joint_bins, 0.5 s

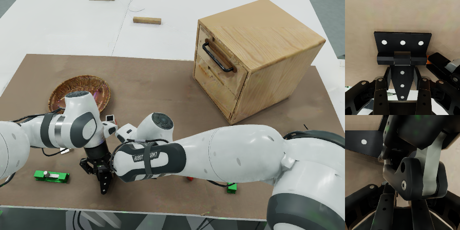R joints 35 24 23 -118 40 158 -80, 326 215 20, -10 51 -86, 98 18 -1, 14. L joints -17 -11 1 -151 -14 117 -16, 293 263 23, -41 -11 -91, 20 -98 3, 44. Camera -2 -3 862, 57 3 -82, 5 -100 0

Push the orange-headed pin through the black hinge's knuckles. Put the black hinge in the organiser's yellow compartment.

128 128 127 129 128 126 127 79 128 128 128 128 128 128 128 96
